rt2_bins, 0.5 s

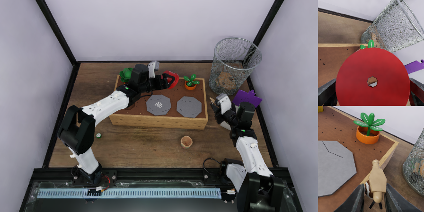R 307 -266 168, 84 40 -37, 50 -84 21, 21. L 404 -39 238, 54 -77 -35, -41 -60 68, 75. Camera -177 4 938, 53 0 -85, -1 -100 0

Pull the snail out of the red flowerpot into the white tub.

0 120 75 107 136 145 87 207 144 122 119 195 110 124 101
